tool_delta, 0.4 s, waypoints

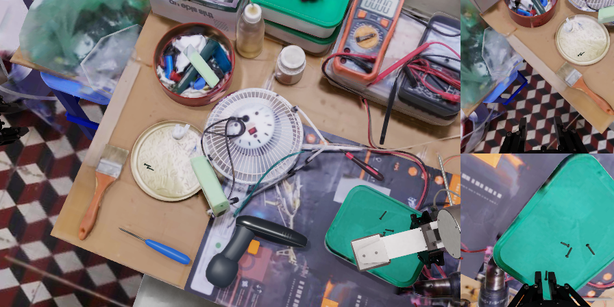R 315 1025 91, 0 100 -1, -20 1 98, 9. L -346 924 279, 47 85 24, 45 0 -89, 37. Camera 1097, 0 97 23, 100 0 0

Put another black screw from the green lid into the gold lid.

R500501504500500500498 L500500500500500500501
